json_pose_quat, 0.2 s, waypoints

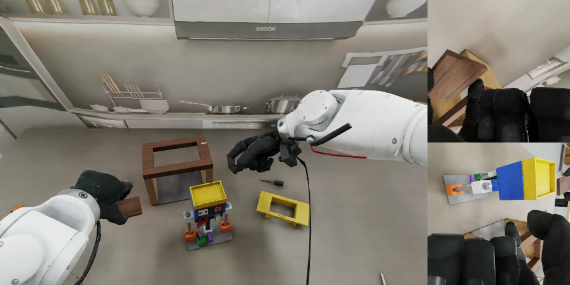R 491 -56 225, -61 78 -14, -46 -20 87, 18, tips -17 -135 176, -16 -165 176, -15 -132 119, 0 -126 108, 13 -127 98. L 391 211 202, 9 -22 -97, 96 28 2, 41, tips -22 125 192, -13 176 185, -9 142 118, 2 139 106, 16 129 87. Camera 96 -6 694, 72 1 -69, 3 -100 1
{"right": {"position": [0.491, -0.056, 0.225], "rotation": [0.054, 0.418, -0.630, -0.652], "gripper": 0.018, "thumb": [-0.017, -0.135, 0.176], "index": [-0.016, -0.165, 0.176], "middle": [-0.015, -0.132, 0.119], "ring": [0.000, -0.126, 0.108], "little": [0.013, -0.127, 0.098]}, "left": {"position": [0.391, 0.211, 0.202], "rotation": [0.101, 0.595, 0.795, -0.063], "gripper": 0.041, "thumb": [-0.022, 0.125, 0.192], "index": [-0.013, 0.176, 0.185], "middle": [-0.009, 0.142, 0.118], "ring": [0.002, 0.139, 0.106], "little": [0.016, 0.129, 0.087]}}

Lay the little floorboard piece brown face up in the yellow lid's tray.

{"right": {"position": [0.491, -0.057, 0.226], "rotation": [0.053, 0.418, -0.630, -0.653], "gripper": 0.019, "index": [-0.016, -0.165, 0.175]}, "left": {"position": [0.390, 0.186, 0.213], "rotation": [0.120, 0.581, 0.801, -0.080], "gripper": 0.035, "thumb": [-0.023, 0.124, 0.192], "index": [-0.013, 0.177, 0.185]}}
